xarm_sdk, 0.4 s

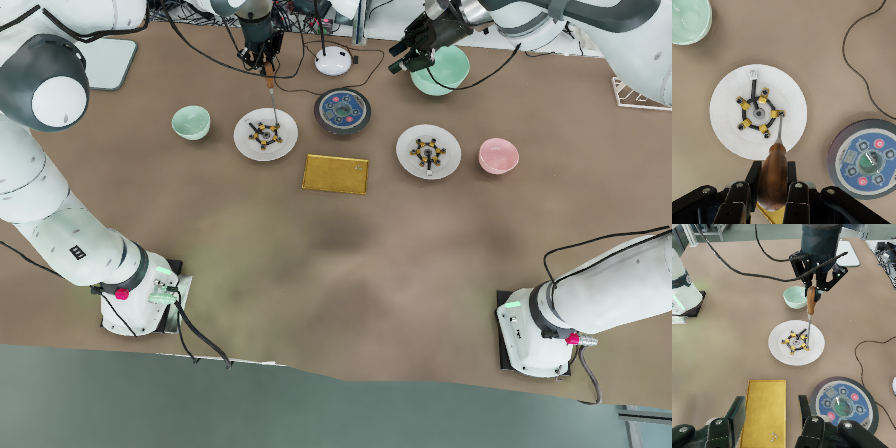R 452 -86 419, -2 71 -71, 100 2 0, 49. L 532 235 282, 0 -3 -100, 79 -62 1, 24. Camera -230 -12 1044, 40 3 -92, 9 -100 1
right.set_servo_cartesian([452.2, -85.8, 418.6, -179.6, -45.1, 90.9])
right.set_gripper_position(471)
left.set_servo_cartesian([531.9, 235.4, 281.5, 179.2, 1.4, 51.8])
left.set_gripper_position(235)

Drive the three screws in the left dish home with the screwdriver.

right.set_servo_cartesian([452.5, -85.8, 418.6, -179.7, -45.1, 90.8])
right.set_gripper_position(468)
left.set_servo_cartesian([536.8, 237.7, 279.3, 179.9, 0.5, -3.6])
left.set_gripper_position(0)
